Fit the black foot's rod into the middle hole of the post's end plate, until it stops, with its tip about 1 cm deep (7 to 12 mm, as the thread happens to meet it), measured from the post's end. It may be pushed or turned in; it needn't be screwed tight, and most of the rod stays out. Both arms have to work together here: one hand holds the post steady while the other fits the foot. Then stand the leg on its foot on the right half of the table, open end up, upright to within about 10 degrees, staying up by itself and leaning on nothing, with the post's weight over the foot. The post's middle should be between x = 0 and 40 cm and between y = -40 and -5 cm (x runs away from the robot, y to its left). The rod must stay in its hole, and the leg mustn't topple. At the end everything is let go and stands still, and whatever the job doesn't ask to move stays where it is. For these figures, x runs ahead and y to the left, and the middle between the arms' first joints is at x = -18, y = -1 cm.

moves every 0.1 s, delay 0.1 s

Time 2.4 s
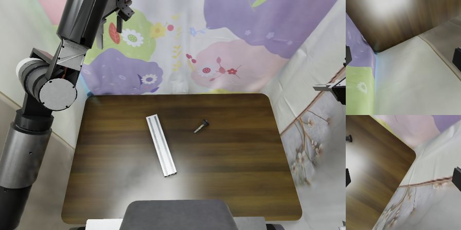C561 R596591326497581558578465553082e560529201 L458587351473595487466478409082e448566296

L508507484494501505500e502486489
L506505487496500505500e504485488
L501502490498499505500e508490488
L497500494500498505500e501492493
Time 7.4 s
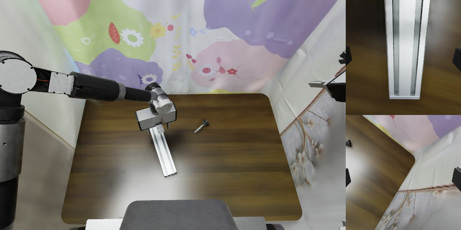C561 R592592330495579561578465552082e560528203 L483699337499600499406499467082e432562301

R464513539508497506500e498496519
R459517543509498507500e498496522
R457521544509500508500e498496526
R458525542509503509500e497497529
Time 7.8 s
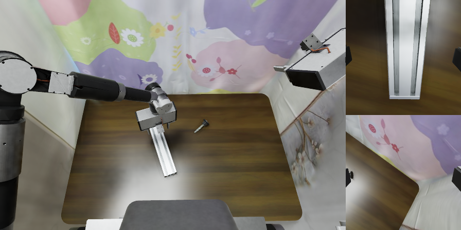C561 R576597348485569571579466550082e559526212 L483699337499600499406499467082e432562301

R462530537508505509500e498497530
R467536531506508509500e498498532
R474542524503511508500e498499533
R482547515501514507500e498501533
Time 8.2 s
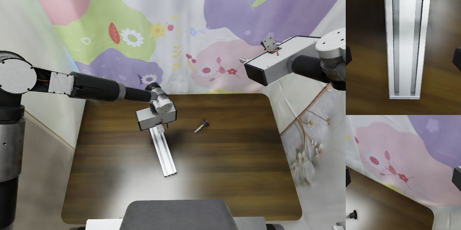C561 R561609364485557581589472537082e558525225 L483699337499600499406499467082e432562301

R489553504498516506500e498502532
R495557494495517504500e498503532
R500558484493516502500e499504530
R503557476491516501500e499504528
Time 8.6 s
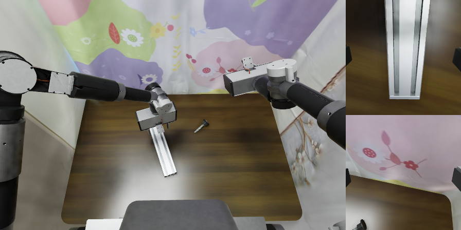C561 R558632364502559581597480513082e557526238 L483699337499600499406499467082e432562301

R503552471490514500500e499505524
R505546468489513500500e499505521
R504536471491511499500e500504517
R502526477493507498500e500503513
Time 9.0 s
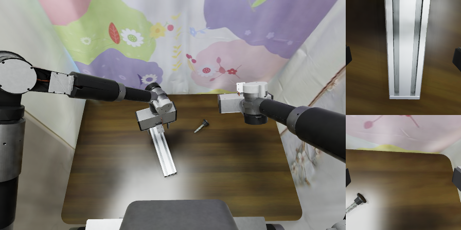C561 R561652352519570569598480494082e557528248 L483699337499600499406499467082e432562301

R500515486496503499500e500502507
R500505495e500501502
hold
hold
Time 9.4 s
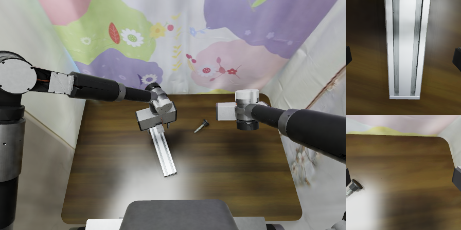C561 R561658347523573564597478490082e557529251 L483699337499600499406499467082e432562301

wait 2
R500501501499501500500e503499504
R500503503499503501500e505500509
R500507506498506503500e505502514
R501512507496508504500e506504521
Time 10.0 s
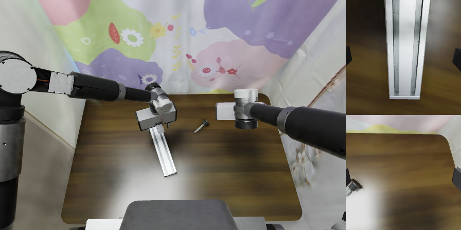C561 R561659347524574563597479488082e558529254 L483699337499600499406499467082e432562301

R501516509495510505500e508506527
R500520509493512506500e509509532
R499524509492513507500e510512535
R498529508490515508500e511515538
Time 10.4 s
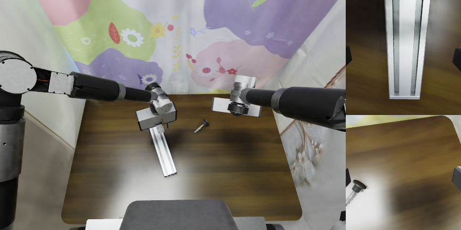C561 R561667351527581552595485474082e561532266 L483699337499600499406499467082e432562301

R496532506489515509500e512518540
R493535505488515510500e514521541
R490537503486515511500e514524542
R487536503486514512500e513527539
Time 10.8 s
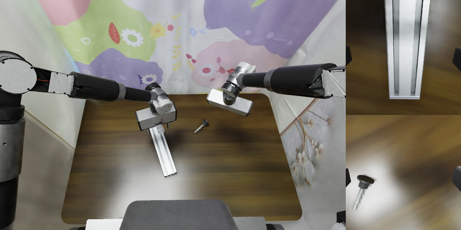C561 R558680354524592531589492454082e565540282 L483699337499600499406499467082e432562301

R485536502486514512500e513529537
R483534502487513512500e513530535
R482532503488511512500e512530532
R482529504489510513500e511530528
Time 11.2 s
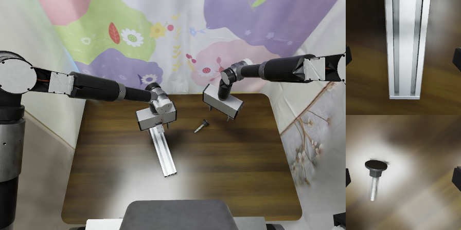C561 R551694355511599507579496438082e570552298 L483699337499600499406499467082e432562301

R483525504490509512500e510527524
R485520505492507510500e509525520
R488516505494505508500e508520515
R492512503496504506500e506515511
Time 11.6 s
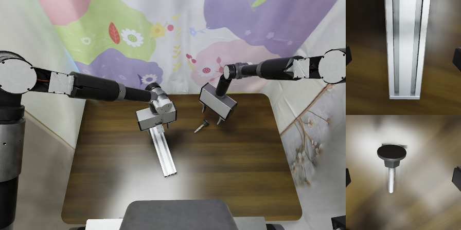C561 R544704357494600494571499430082e574562307 L483699337499600499406499467082e432562301

R494507502498502504500e504509506
R497502500e501504503
hold
hold
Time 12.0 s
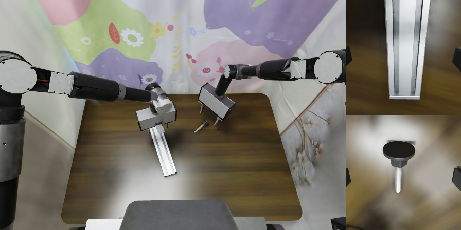C561 R542706357490599491569501428082e575566310 L483699337499600499405499467082e432562301

hold
hold
hold
hold
R498504499499501500463 L500506498
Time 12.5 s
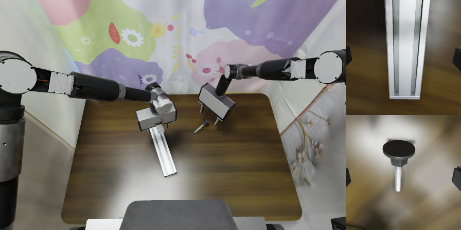C561 R542706357490599491569501428082e575566310 L483699337499600499405499467082e432562301

R496508498499502500463 L500511496
R497506498500501500489 L499508496e492508508
R497506498500501500500 L500508497e490509509
R496508498 L501512495
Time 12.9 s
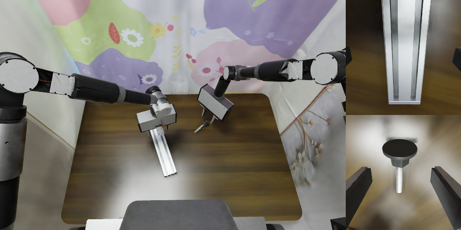C561 R541708357489599491568500426047e575567310 L483702337499600500405499468082e431564302

R497506498500501500500 L500509496
R497506497e505503503 L500508497
R496508497500501500500e505505504 L500511496e496509507
R497505498 L500508497e493509507
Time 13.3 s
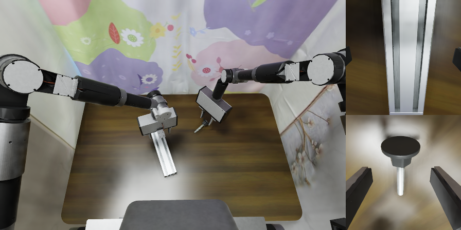C561 R539712356489599491566500425046e574569311 L484706335500600499405500468082e431566304

R497505498 L501509496
R495508497500501500500 L501512496
R497506498 L500508497
R498505498 L500507497e495507506
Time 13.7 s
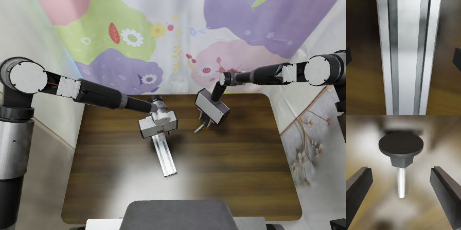C561 R538714355489599491566500425046e574571312 L484710333500600499405500468082e431570306

R497507498 L501509497e494510507
R497507497e504505504 L501509496
R497506497500501500500e505504504 L501508497
R496505498 L500508497
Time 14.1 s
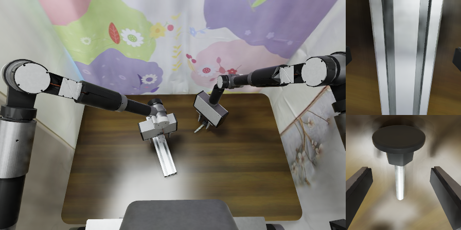C561 R537717354489599491565500424046e574573313 L484714332500600499405500468082e430573308

R497505498 L500508497e495508506
R498504498 L500506498e493509507
R498504498 L501506497
R498504498 L501505497
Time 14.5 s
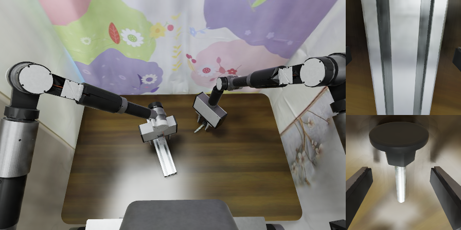C561 R536719353489599491565500424046e574574314 L484717332500600499405499468082e429576310

R498503498 L500505498
R498503499e505503503 L500505499e493508505
R499503499e506504503 L500504499e491509506
R499503499 L501504498
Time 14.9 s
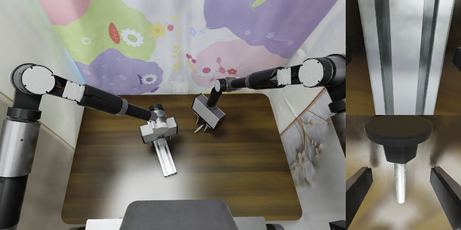C561 R535720352489599491565500424046e574575314 L484719331499600500405499468082e429578311

R499502499 L501502498
R499501499 L500502499
R499502499 L500503499e493506504
R499502499 L500503499e492508505
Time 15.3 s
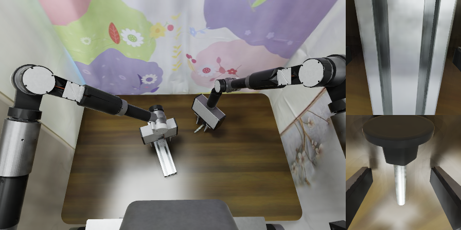C561 R535721352489599491565500424046e575576315 L484720331499600499405499468082e428579311

R499501499 L501502499
R499501500 L501502499
R499502500e505503503 L500502499
R499502499e506503503 L500502499e493506504
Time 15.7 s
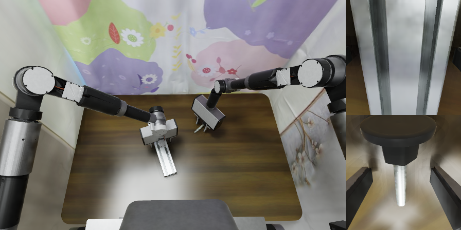C561 R534722352489599491565500424046e575576315 L484721330500600499405499468082e426581313

R498501499 L500503499e492508505
R499501499 L500503498
R500502499 L500502499
R500502500 L500502499
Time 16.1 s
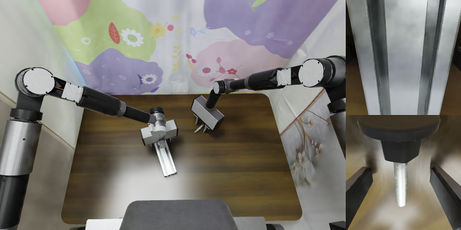C561 R534722352489599491565500424046e576577316 L484722330500600499405499468082e425583314

R499501500 L500502499
R499501499 Le493507504
Le493506504
hold
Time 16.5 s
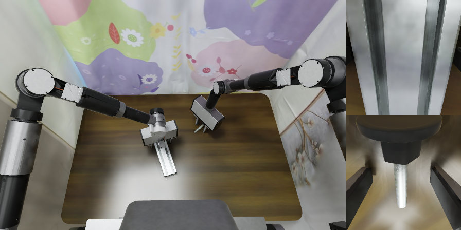C561 R534723352489599491565500424046e576577316 L484723330499600499405499468082e424585314

hold
hold
R500501500500501500460 L500500500500499500460
R500502500500501500460 L499501500500499500460
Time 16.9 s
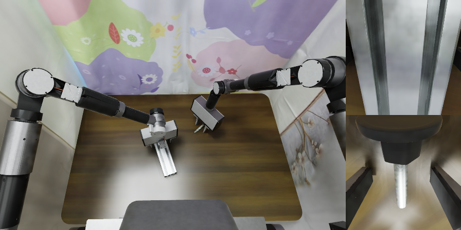C561 R534723352489599491564500424032e576577316 L484723330499600499405499468071e423585315

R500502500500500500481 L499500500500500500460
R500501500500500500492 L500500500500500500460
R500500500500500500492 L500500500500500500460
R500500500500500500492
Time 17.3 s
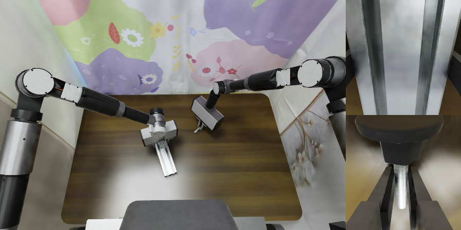C561 R534723352489599491564500423009e576578316 L484723330499600499405499468059e423585315

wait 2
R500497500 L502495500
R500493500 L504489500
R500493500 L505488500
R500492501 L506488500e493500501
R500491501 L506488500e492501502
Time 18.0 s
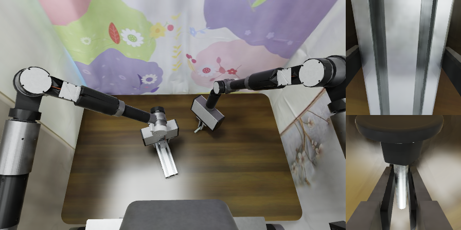C561 R534722352489599491564500423009e576576315 L485719329499600499405499468059e423584314

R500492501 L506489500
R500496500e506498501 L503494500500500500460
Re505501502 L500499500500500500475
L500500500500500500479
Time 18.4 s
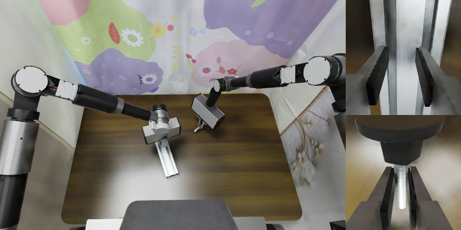C561 R534719352489599491564500423009e577575315 L487716329499600499405499468011e421583314

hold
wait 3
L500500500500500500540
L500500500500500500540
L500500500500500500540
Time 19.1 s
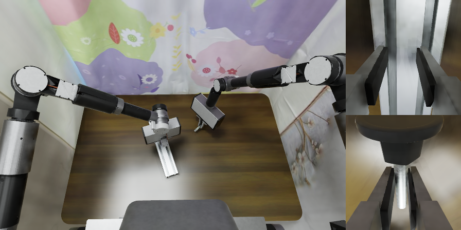C561 R533719352489599491564500423009e577574315 L487716329499600499405499468031e421583314

L500500500500500500540
L500500500500500500524
L500500500500500500505
hold
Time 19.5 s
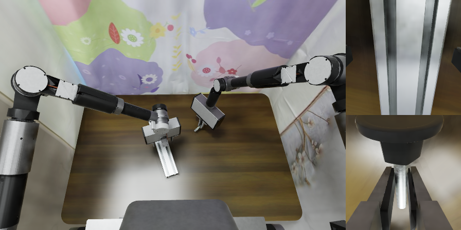C561 R533719352489599491564500423009e577574315 L487716329499600499405499468081e421584315

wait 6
L499503500
L498506499
L498506499
L498505500
L499505500
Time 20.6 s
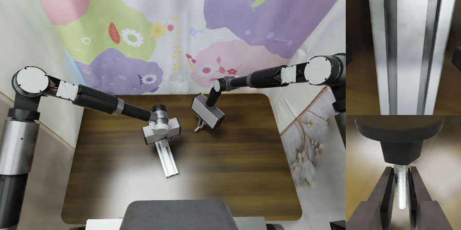C561 R533719352489599491564500423009e577574315 L487717329500600499405500468081e421584315

L500505499e495508503
L499504499e494508504
L499504499
L500503500
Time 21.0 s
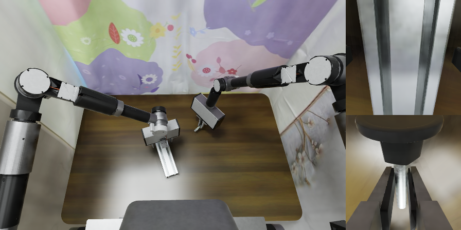C561 R533719352489599491564500423009e577574315 L486719329499600499405499468081e420587316

L500503500
L499503499
L500502499
L500502500e495506503
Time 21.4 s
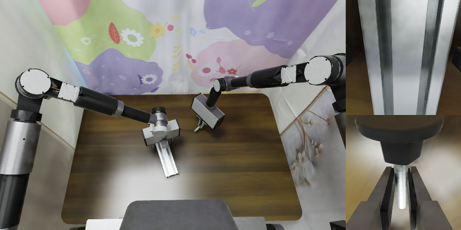C561 R533719352489599491564500423009e577574315 L487720329500600499405500468081e420588316

L500503500e494507503
L500503499
L500502499
L500502500
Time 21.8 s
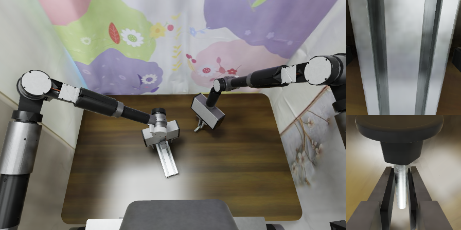C561 R533719352489599491564500423009e577574315 L486721329499600499405499468081e419590317

L500503500
L500503500
L500502500
L500502500e495506502
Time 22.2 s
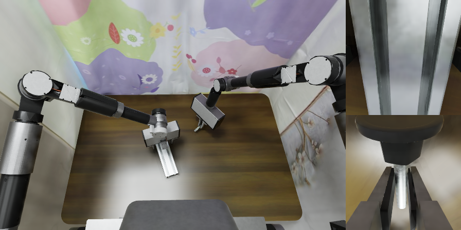C561 R533719352489599491564500423009e577574315 L487722328500600499405499468081e419590317

Le494507503
hold
hold
hold
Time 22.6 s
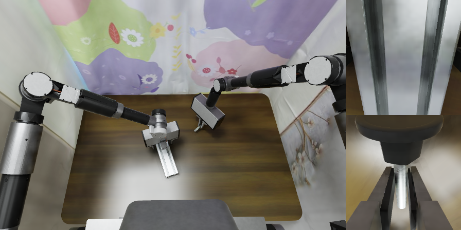C561 R533719352489599491564500423009e577574315 L486723328499600499405499468081e418592317

hold
L500500500500500500460
L499500499500500500460
L499500499500500500460
L500500500501500500460
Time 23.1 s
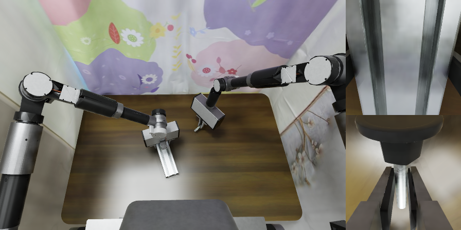C561 R533719352489599491564500423009e577574315 L486723329499600499405499468059e418592317

L500500500500500500460
hold
hold
hold
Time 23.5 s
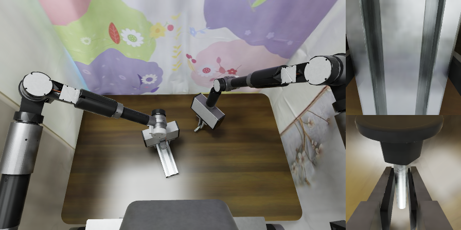C561 R533719352489599491564500423009e577574315 L486723329499600499406499467059e418592317

L502495500
L504489500
L505488500
L505488501
L505488501
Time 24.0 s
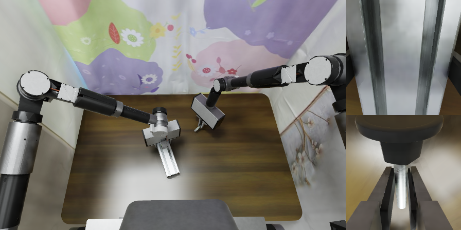C561 R533719352489599491564500423009e577574315 L487719328499600499406499467059e418590317

L505489500
L503494500
L501498500e496503501
Le496504502
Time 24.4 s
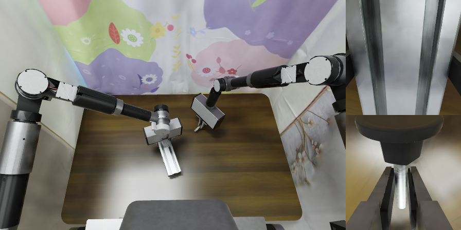C561 R533719352489599491564500423009e577574315 L489716328499600499405499468059e418589317

hold
hold
hold
R501499497e500498499
R507496491498500500492e499493496
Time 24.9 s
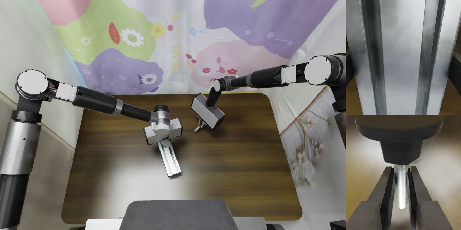C561 R534719351489599491564500423009e577574315 L489716328499600499405499468059e418590317

R513492482495500500492e499487493
R519487476494501500492e499480489
R524482472494502501492e498474485
R527478470494504501492e498471482
